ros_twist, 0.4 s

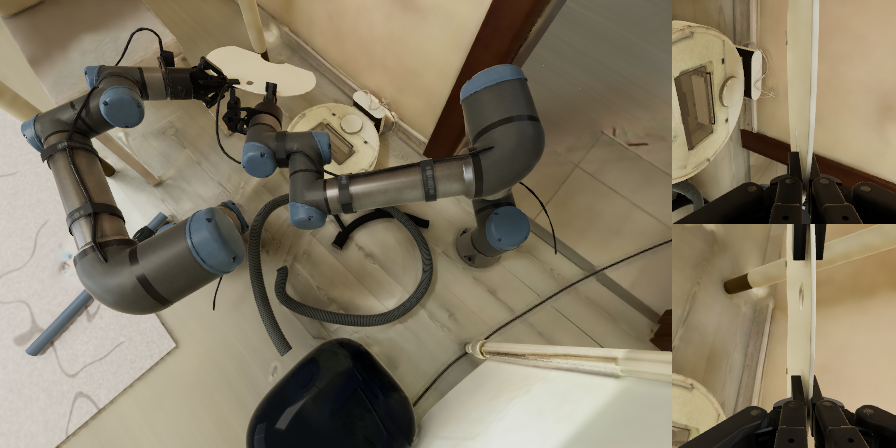R 376 170 366, 94 1 -35, 34 -27 90, 4. L 390 266 390, 33 -86 -38, 35 -26 90, 4. Camera -264 13 1038, 34 0 -94, -5 -100 -1

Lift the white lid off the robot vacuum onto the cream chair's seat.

right_twist: {linear: {x: 0.106, y: 0.104, z: 0.179}, angular: {x: 0.05, y: -0.06, z: 0.42}}
right_gripper: {position: 0.000}
left_twist: {linear: {x: 0.063, y: 0.102, z: 0.184}, angular: {x: 0.05, y: -0.07, z: 0.42}}
left_gripper: {position: 0.000}
